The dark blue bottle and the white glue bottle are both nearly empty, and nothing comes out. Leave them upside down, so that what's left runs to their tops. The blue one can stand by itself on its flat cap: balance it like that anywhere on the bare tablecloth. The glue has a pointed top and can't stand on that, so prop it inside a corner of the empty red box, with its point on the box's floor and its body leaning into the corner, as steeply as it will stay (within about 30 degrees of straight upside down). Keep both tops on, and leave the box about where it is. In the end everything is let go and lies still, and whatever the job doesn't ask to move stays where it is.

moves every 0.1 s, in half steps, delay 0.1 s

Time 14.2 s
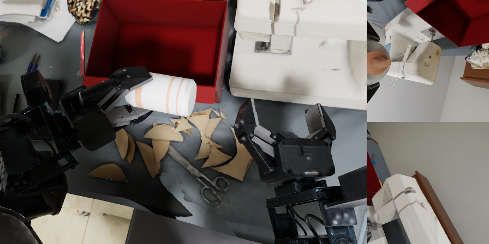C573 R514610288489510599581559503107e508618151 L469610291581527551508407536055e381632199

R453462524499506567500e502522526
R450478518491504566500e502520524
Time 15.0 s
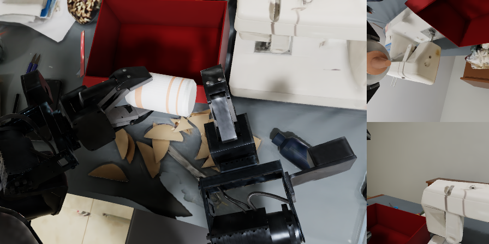C573 R491607291478523595506597478107e508625159 L469610291581527551508407536055e381632199

R441516488478484528500e500508512
R456510489483488521500e502506510
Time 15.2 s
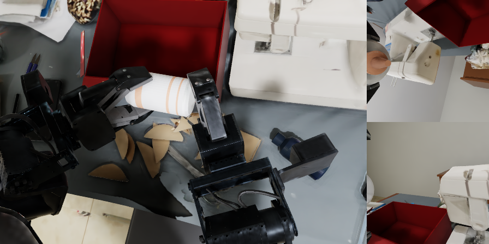C573 R485609290470528591496595469107e508625160 L469610291581527551508407536055e381632199

R472506492492492512500e501504506
R489502498e500500502
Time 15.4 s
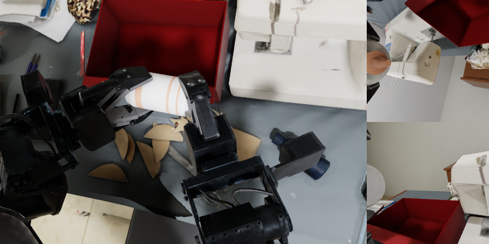C573 R481610289464530588491593464107e508626161 L469610291581527551508407536055e381632199

hold
hold
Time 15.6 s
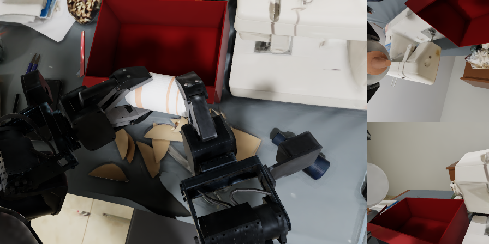C573 R480610289463530588490593464107e508626161 L469610291581527551508407536055e381632199

hold
hold
R500500500500500500460
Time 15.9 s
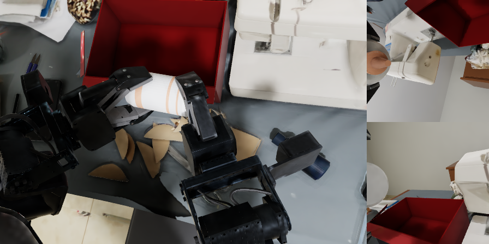C573 R480610289463530588490593464107e508626161 L469610291581527551508407536055e381632199

R500500500500500500460
R500500500500500500460
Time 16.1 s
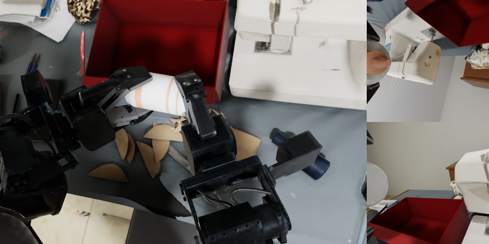C573 R480610289463530588490593464089e508626161 L469610291581527551508407536055e381632199

R500500500500500500467
R500500500500500500480
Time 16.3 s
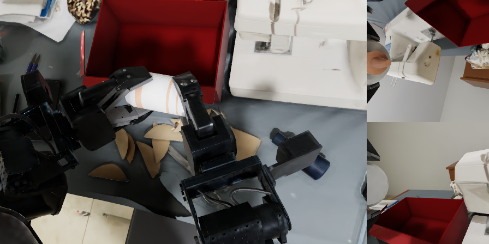C573 R480610289463530588490593464062e508626161 L469610291581527551508407536055e381632199

R500500500500500500489
R500500500500500500491
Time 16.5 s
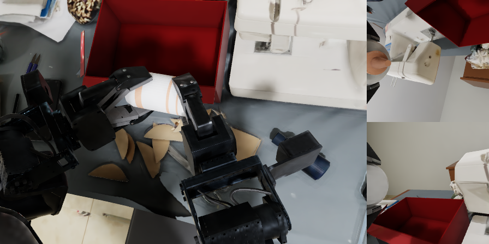C573 R480610289463530588490593464055e508626161 L469610291581527551508407536055e381632199

R500500500500500500491
R500500500500500500491
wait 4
L500500500500500500528
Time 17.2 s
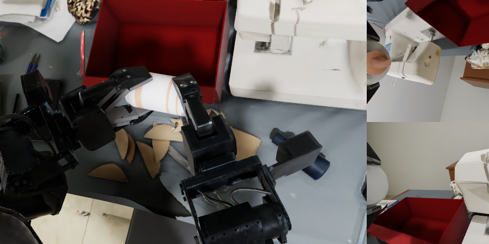C573 R480610289463530588490593464055e508626161 L469610291581527551508407536055e381632199

L500500500500500500528
L500500502500500500521
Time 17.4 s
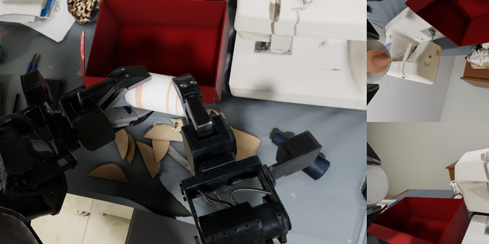C573 R480611289463531588490593463055e508626161 L469610291582527551508407536069e381632199

L500502502500500500506
hold
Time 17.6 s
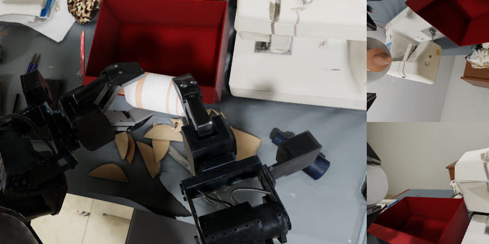C573 R480611289463531588490593463055e508626161 L469609291582527551508407536081e381632199

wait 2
L482486487
L461472474
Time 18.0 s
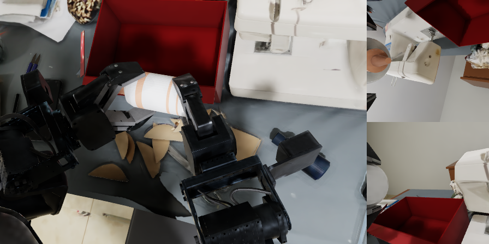C573 R480611289463531588490593463055e508626161 L468609291582527551508407536082e381632199

L450464468500500502508e422478495
L448466470498500502508e413472498
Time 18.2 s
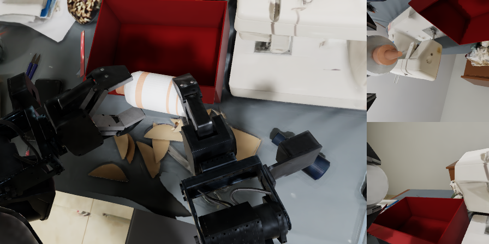C573 R480611289463531588490593463055e508626161 L464606288582527551508407536083e376630197

L472478478500502502505
L491494493
